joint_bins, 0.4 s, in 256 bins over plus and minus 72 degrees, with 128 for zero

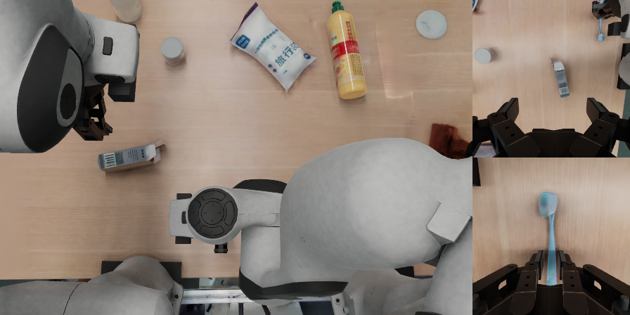R joints 24 12 33 -161 -33 169 -47, 149 76 26, -1 0 -100, 100 2 -1, 20. L joints -1 -42 0 -154 1 112 44, 323 248 311, -1 1 -100, -100 1 1, 85. Camera 124 38 905, 19 1 -98, 2 -100 -1

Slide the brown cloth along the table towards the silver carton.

106 113 159 123 170 122 97 86 128 128 128 128 128 128 128 255
